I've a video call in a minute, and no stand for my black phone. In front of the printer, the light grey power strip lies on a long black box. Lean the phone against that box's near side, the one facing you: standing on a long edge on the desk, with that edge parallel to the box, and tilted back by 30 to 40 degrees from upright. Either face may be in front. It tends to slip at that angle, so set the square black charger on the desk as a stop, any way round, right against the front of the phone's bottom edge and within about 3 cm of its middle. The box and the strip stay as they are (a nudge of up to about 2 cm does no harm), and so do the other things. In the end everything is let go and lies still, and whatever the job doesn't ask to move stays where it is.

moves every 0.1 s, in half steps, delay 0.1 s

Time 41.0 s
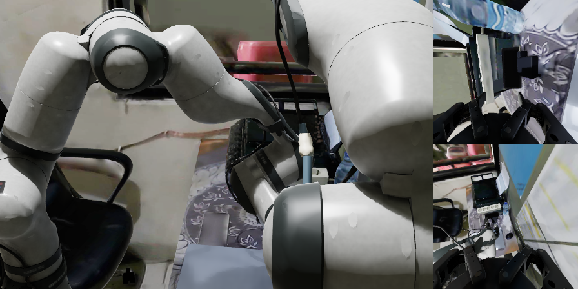C527 R561572456517589543594499466089e537565320 L534683514503548588491588452082e459558443

hold
hold
hold
hold
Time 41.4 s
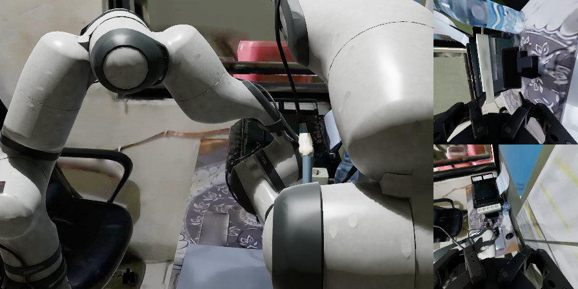C527 R561572456517589543594499466089e537565320 L534683514503548588491588452082e459558443

hold
hold
hold
hold
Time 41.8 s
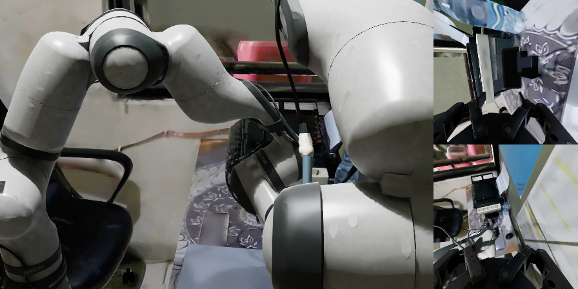C527 R561572456517589543594499466089e537565320 L534683514503548588491588452082e459558443

done
